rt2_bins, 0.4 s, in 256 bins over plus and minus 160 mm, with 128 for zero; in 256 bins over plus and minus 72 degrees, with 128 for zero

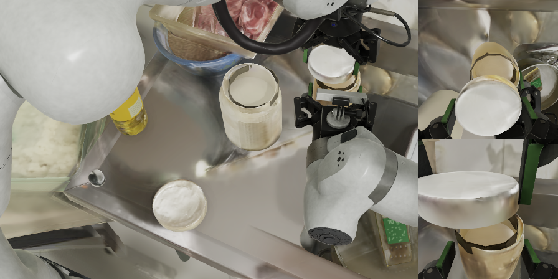R 594 91 51, 95 25 -19, 26 -97 1, 91. L 585 103 129, 0 0 -100, 1 -100 0, 88. Camera -13 -6 891, 42 29 -86, 41 -91 -11

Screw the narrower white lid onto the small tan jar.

0 128 128 128 128 128 128 29 128 128 128 128 128 128 51
